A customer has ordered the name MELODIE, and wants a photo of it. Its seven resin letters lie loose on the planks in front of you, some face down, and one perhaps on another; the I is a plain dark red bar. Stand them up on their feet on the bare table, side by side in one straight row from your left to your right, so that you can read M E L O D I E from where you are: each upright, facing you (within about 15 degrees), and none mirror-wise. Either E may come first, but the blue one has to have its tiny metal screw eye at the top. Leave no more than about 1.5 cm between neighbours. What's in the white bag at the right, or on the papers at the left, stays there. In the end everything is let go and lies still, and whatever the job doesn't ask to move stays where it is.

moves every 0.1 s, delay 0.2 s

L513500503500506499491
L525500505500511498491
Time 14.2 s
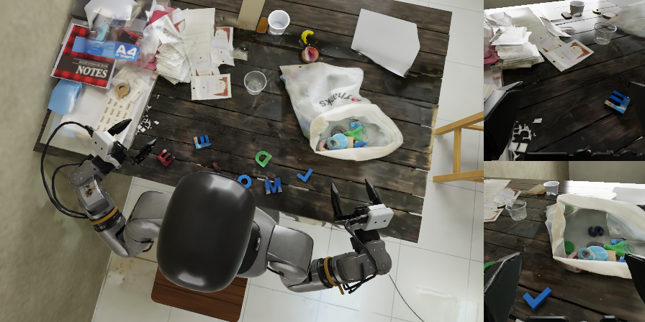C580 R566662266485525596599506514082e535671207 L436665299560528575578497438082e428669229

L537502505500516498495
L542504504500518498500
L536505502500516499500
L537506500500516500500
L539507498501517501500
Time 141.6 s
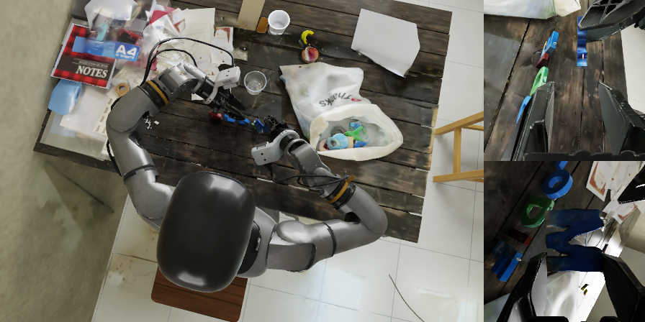C580 R518675307467568566462427557042e567645243 L502672311578551464493450413033e439636295

R496495506506498500490 L508500495
R496496504504498500490 L506499496
R497495503503498500490 L504498497
R496495502 L503497498
R496495502502498501490 L503497498
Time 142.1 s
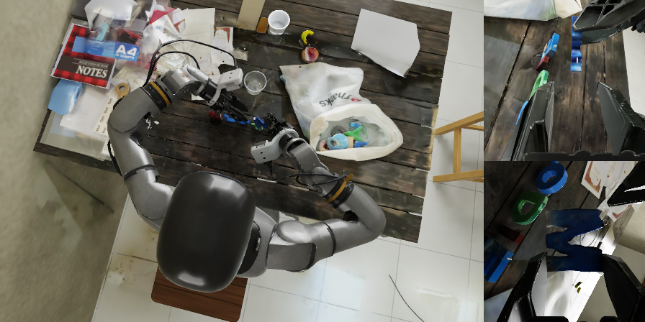C580 R518675309467565568461425553042e566645244 L504673311578551465493451413033e439636295

R496495502 L503497498
R496495501 L503497498
R496495501 L503497498
R496495501 L503497498
R496495501 L503497498
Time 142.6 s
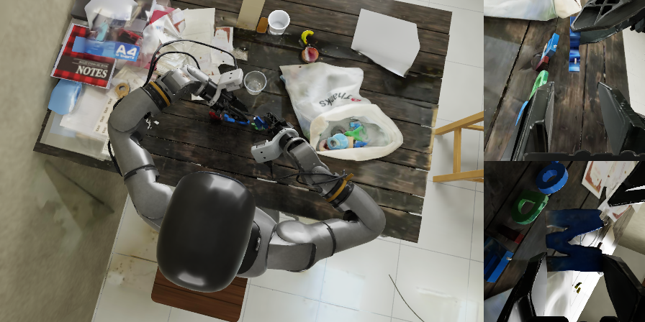C580 R518675309466565568461425553042e566645244 L504673311578551465493451413033e439636295

R496495501 L503497498
R496495501 L502498498
R497495501
R497495501
R497495501
R497495501
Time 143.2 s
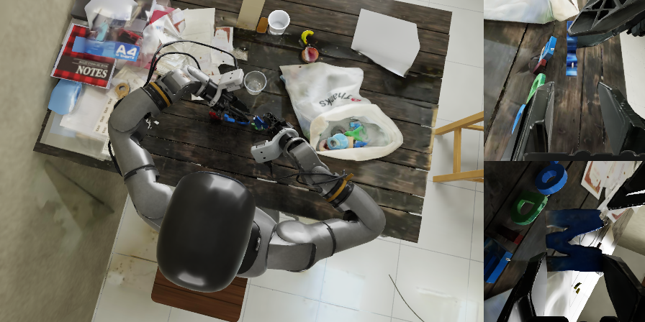C580 R517675309466565568461425553042e566645244 L505672310579549464492450414033e440637295

R497495501 L504502499
R498495501 L507504497499500498500
R497496501 L510505496
R497496501 L509505497499499498500
R498496501 L508503498499499498500
R498497500 L504502499
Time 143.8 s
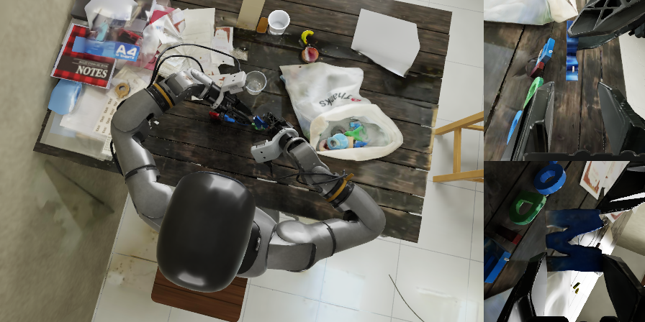C580 R517674309466565568461424552042e566645244 L507674309580548464491449414033e440638295

R498497500 L504501499
R498497501 L505502499
R498497500 L506502498
R498497500 L506503498
R498497500 L503502499
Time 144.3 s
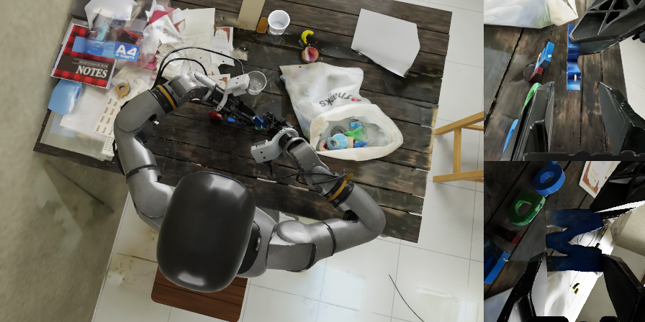C580 R517674309466564568461424552042e566645244 L510675308581546464491448415033e441640295

R498497500 L502500499
R498497500
R498497500
R498497500
R499498500
hold
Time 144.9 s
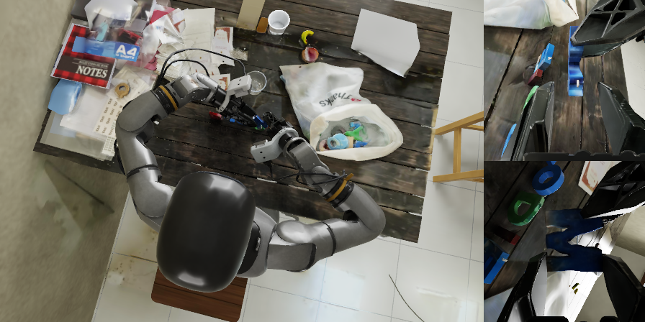C580 R517674309465564568461424552042e566645244 L510676308581546464491448415033e442640295

L500500500500501500467
L500500500500501500467
L500500500500500500481
L500500500500500500492
L500500500500500500492
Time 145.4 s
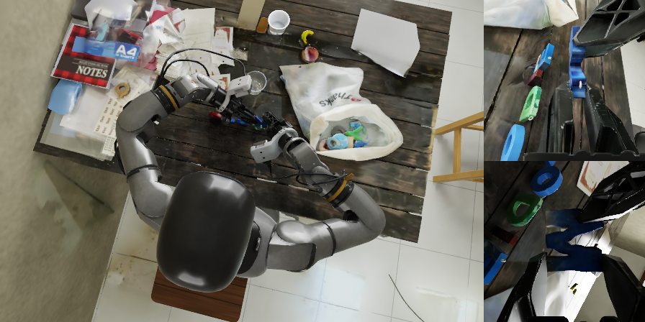C580 R517674309465564569461424551042e566645244 L510676308581546463491448415009e442640296

L500500500500500500492
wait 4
R500499501501500500516
R500499500500500500516
R500500500500500500514
hold
hold
hold
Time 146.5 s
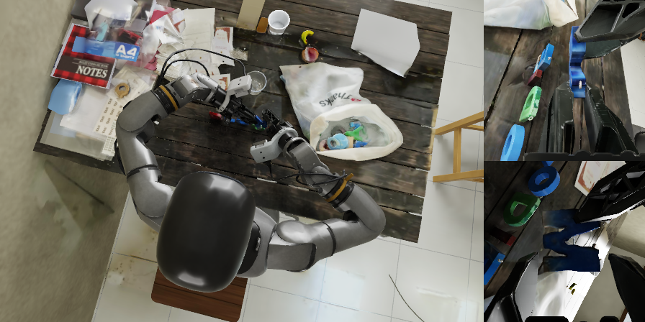C580 R517673309465563569461423550056e566645244 L510675308581546463491448415009e442640296

hold
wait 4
R505491490 L492496503503502502492
R511482479 L483493505506503504492
R511480479497502503500 L473492508510504507492
R508487484494504507500 L467495512512504508492
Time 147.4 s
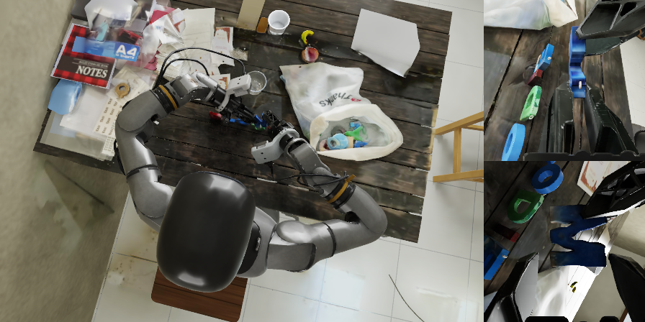C580 R519671307466564569460424551056e567643242 L509674308580547462489450414009e441638295

R505490488490506511500 L466497509512506509492
R511494487487508512500 L467498510512506508492
R512495486485509514500 L466500510512506509492
R514496485485509515500 L466502511512506508492
R514497486485510516500 L465505511513506509492
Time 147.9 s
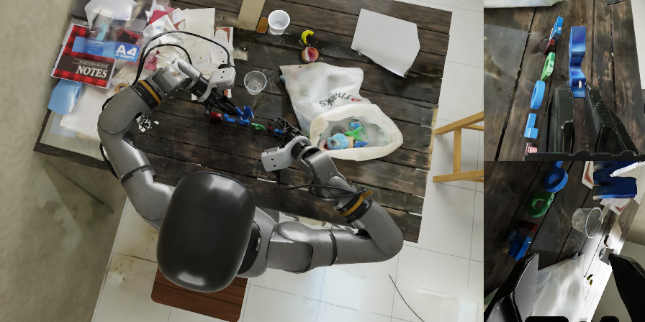C580 R524668299464570562475429566056e570636233 L494671313571562468489465407009e435632293

R514497486485510516500e499492482 L465506512513506509492
R514497487485510516500e499495484 L465508512513506509492
R515498487485510515500 L464509512513506508492
R516499488485510515500 L463511513513505508492
R516501487485511515500 L463513513512505509492
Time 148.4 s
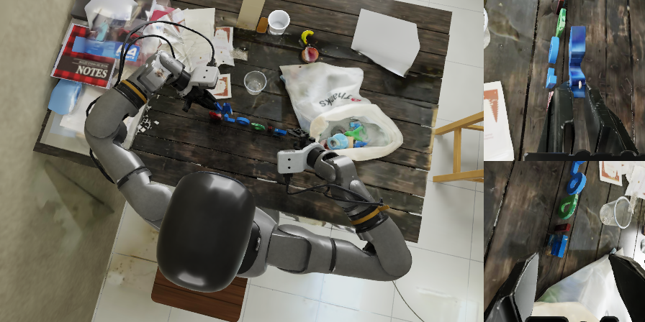C580 R530669292456575549500446584056e570632226 L480672318561575474482481403009e431630290

R517503487485511515500 L465516512512505509492
R517504487485511514500 L465517512512504509492
R516506488486510515500 L469517510510504507492
R516508487485511515500 L474516509508503506492
R515510488486510514500 L484521506505501504492
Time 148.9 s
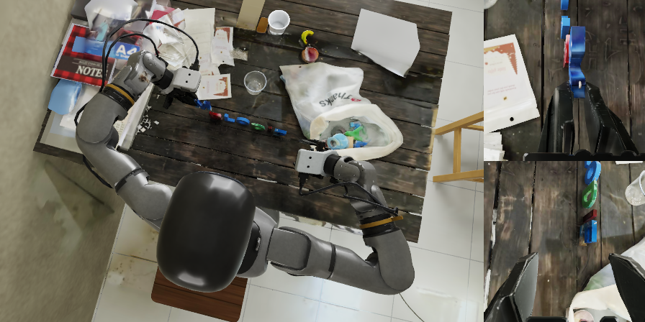C580 R537672285447576538523470593056e569630221 L466678322551585484476496403009e427630288

R514509489487509512500 L490524503502500503492
R511509490489508511500 L495523501
R507507493492505508500 L496515501
R505506495495504506500 L495513501
R504505496496503504500 L496513501
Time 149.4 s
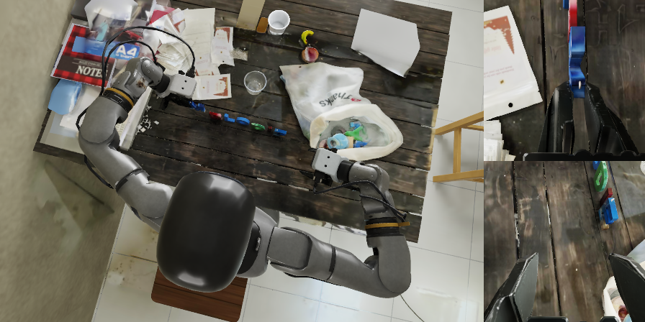C580 R542676280439573532537491593056e568632219 L463685323548587486473499404009e427633288

R504505496496504504500 L496514500
R503505496496503504500 L496512501
R503505496496503504500 L496510500
R503504497497503503500 L496509500e502499502
R503503498497503503500 L496509500
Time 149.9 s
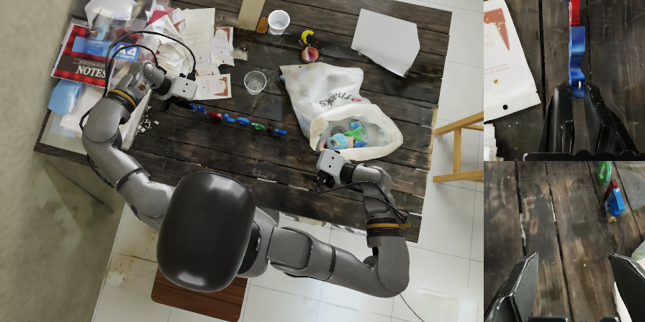C580 R543678279437572530539496592056e568633219 L463689323548587486473500404009e428635288

R502503498497502503500 L496509500
R502503498497502503500 L497509499
R502502498498502502500 L496507500
R502501499499502502500 L497505499
R501501499e499505498 L497504500
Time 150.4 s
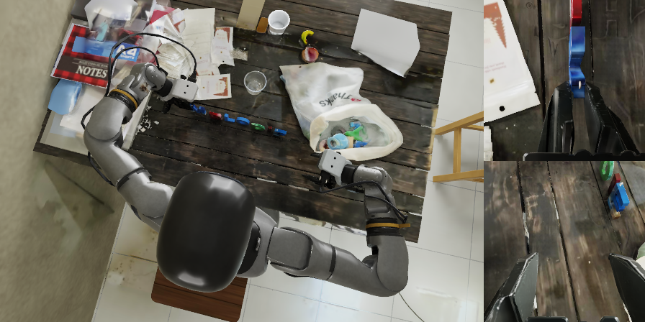C580 R544679278436571529541499591056e568634219 L463691324548587486473500404009e429635289

L497503500
L497503499
R503501500 L496503499
R502501499 L496503499
L496503499
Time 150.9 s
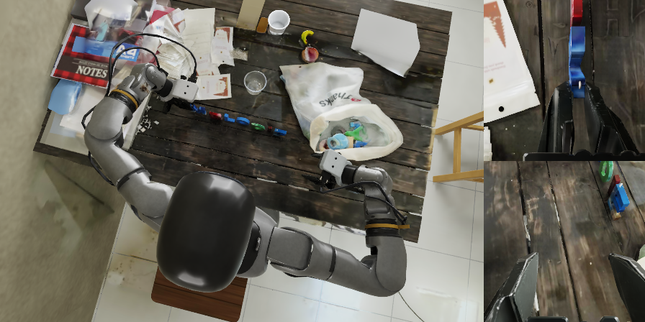C580 R544679278435570529542501591056e568635219 L463692324548587487473500404009e429635289

L496503499
L496503499
L497502500
L498501500
hold
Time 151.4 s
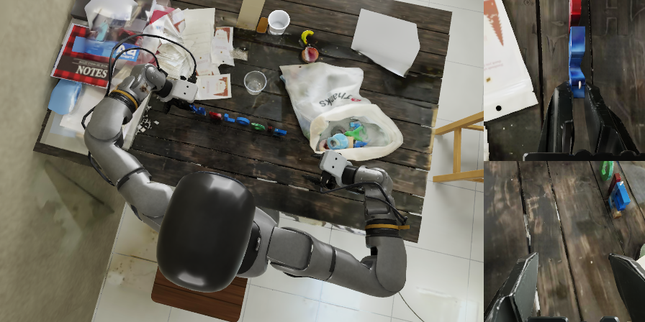C580 R544679278435570529542501591056e568635219 L463692323547587486474499404009e429635289

hold
L501503500
L502505500
L503506500
L503506500
L503506500
L502504500
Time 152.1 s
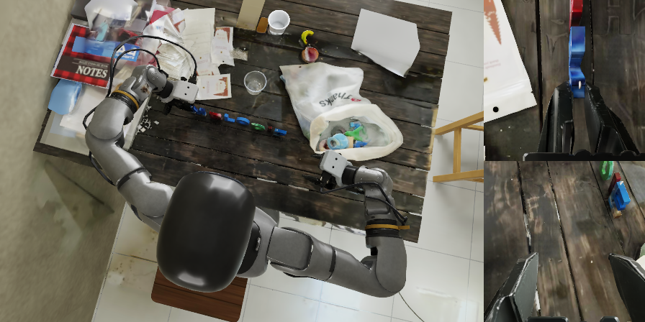C580 R544679278435570529542501591056e568635219 L463694323547587486474499403009e429636289

L501503500
hold
hold
L500501500500500500517
L500501500500500500517
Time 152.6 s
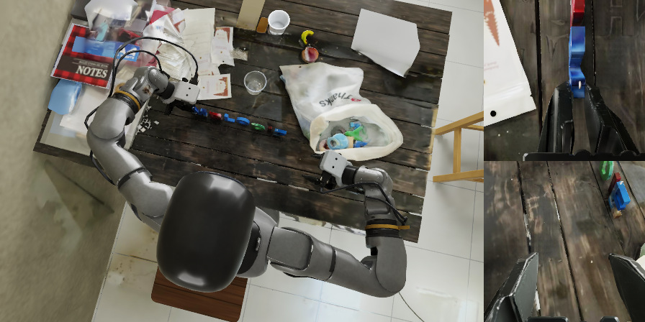C580 R544679278435570529542501591056e568635219 L464694323548587486474499403009e429636289

L500500500501500500514
hold
hold
hold
hold
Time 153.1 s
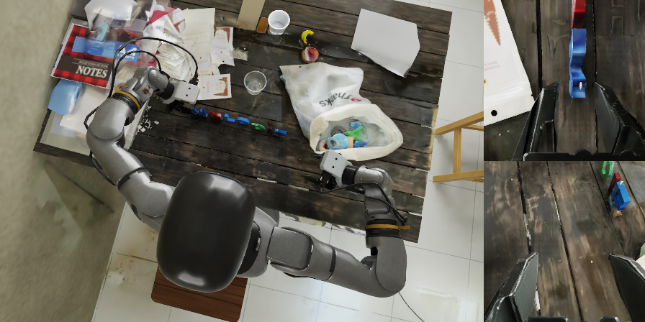C580 R544679278435570529542501591056e568635219 L464695323548587487475500403025e429636289

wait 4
L500491500
L500482500
L501475500
L502474500
L497476495499500498500
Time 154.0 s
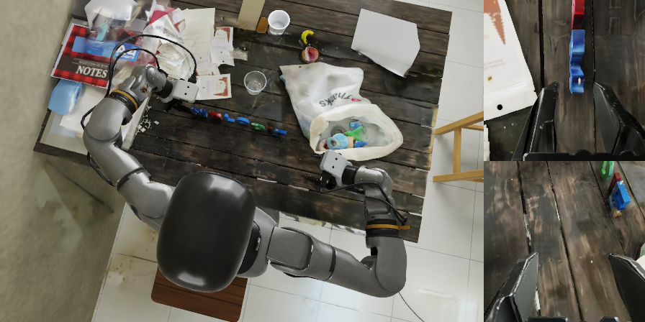C580 R544679278435570529542501591056e568635219 L463690324547588488475500403025e427634288

L491478490499499497500
L484478482499498496500
L481478479499498494500
L478481475499498493500
L479486475499499493500
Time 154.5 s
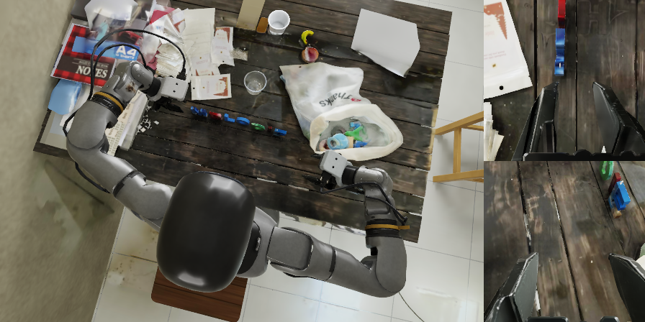C580 R544679278435570529542501591056e568635219 L457682320549587489478500402025e423629283

L486491480499500495500
L489496484499500495500
L489500485499500496500
L487501486499499496500
L490501488499500496500
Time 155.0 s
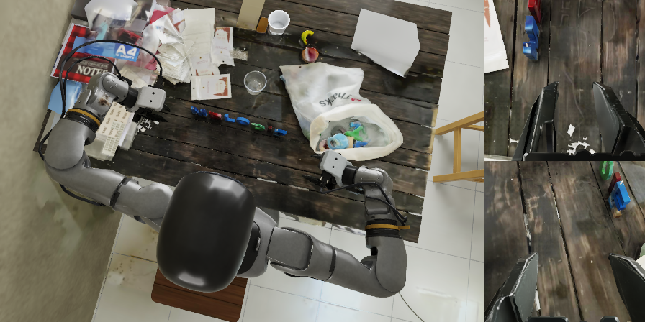C580 R544679278435570529542501591056e568635219 L448677311555583490481501402025e416625273

L493501491499500497500
L493502494
L494503495
L495503495499499498500
L495503495
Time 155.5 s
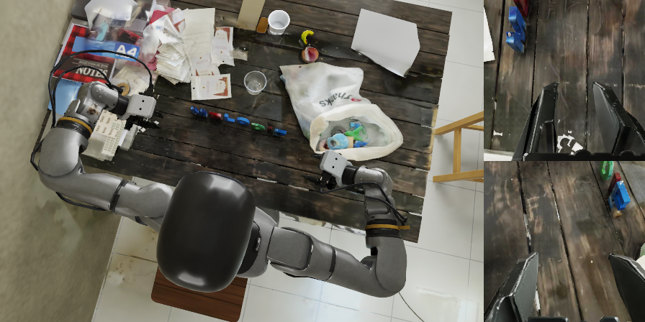C580 R544679278435570529542501591056e568635219 L444677307557581490481501402025e415624269

L495503496
L494503496
L495503497499498499500
L497502498
hold
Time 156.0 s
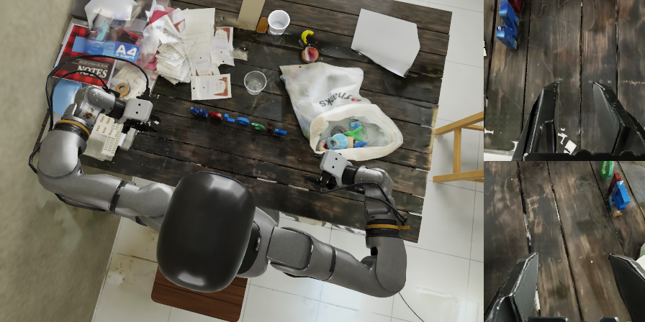C580 R544679278435570529542501591056e568635219 L442678305558580489482500402025e414624268

hold
hold
hold
hold
hold
hold
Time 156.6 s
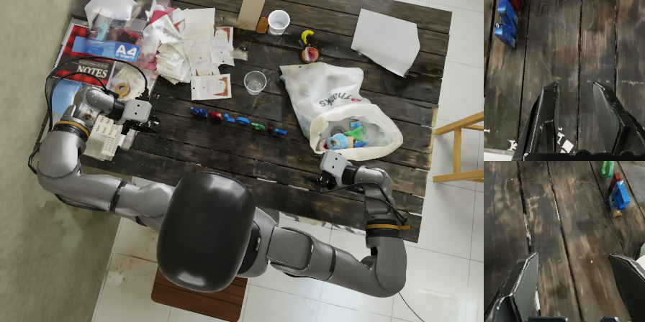C580 R544679278435570529542501591056e568635219 L442679305559580489483500401025e414624268

hold
hold
hold
hold
hold
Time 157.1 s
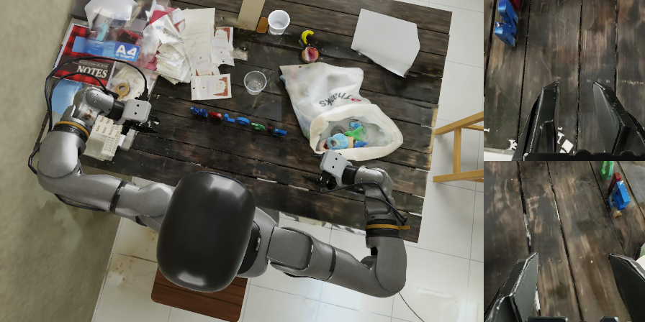C580 R544679278435570529542501591056e568635219 L441679305559580489483500401025e414624268

hold
hold
hold
hold
hold
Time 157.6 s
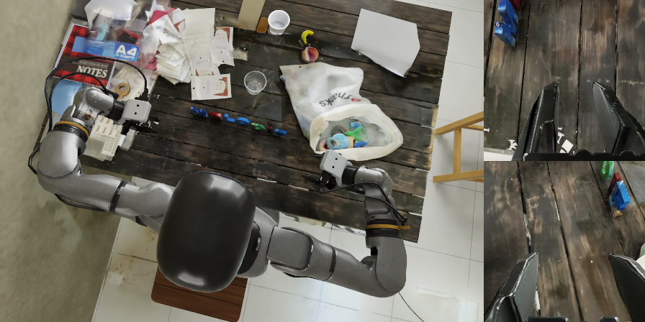C580 R544679278435570529542501591056e568635219 L441679305559580489483500401025e414624268

done
